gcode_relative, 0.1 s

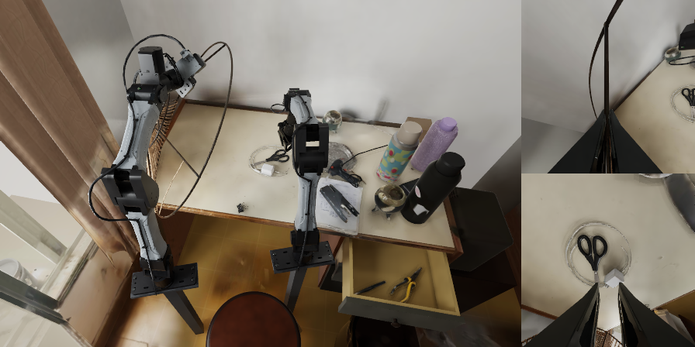R 408 -260 118, 9 12 -99, -97 -21 -11, 27. L 484 46 437, 77 -58 -26, -60 -52 -61, 6. Camera -388 -13 969, 62 -11 -78, -17 -98 0

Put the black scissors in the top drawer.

T1 G91 G1 X9.4 Y5.9 Z-6.2 A0.5 B0.6 C0.3 S28.0
T2 G91 G1 X0.0 Y0.0 Z0.0 A0.0 B0.0 C0.0 S0.0
